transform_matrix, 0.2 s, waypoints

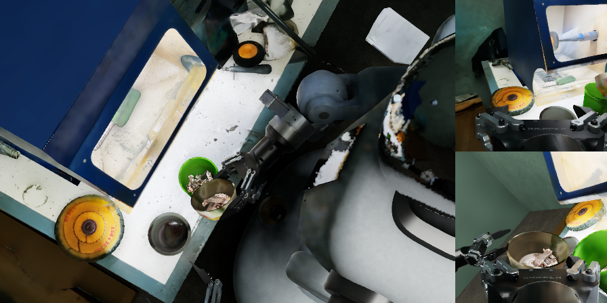R 246 82 143, 28 92 -28, 62 -40 -68, 86. L 253 246 151, 85 -36 -38, -39 -92 0, 103. Camera 150 200 1197, 12 -21 -97, -87 -49 0
right matrix: 0.735 0.618 0.279 0.246 -0.017 -0.395 0.918 0.082 0.678 -0.680 -0.280 0.143; gripper: 0.086
left matrix: 0.348 -0.388 0.853 0.253 -0.148 -0.921 -0.359 0.246 0.926 -0.001 -0.378 0.151; gripper: 0.103

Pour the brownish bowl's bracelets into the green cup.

right matrix: 0.735 0.618 0.279 0.246 -0.016 -0.396 0.918 0.082 0.678 -0.679 -0.281 0.144; gripper: 0.046
left matrix: 0.348 -0.390 0.853 0.253 -0.149 -0.921 -0.360 0.246 0.926 -0.002 -0.378 0.151
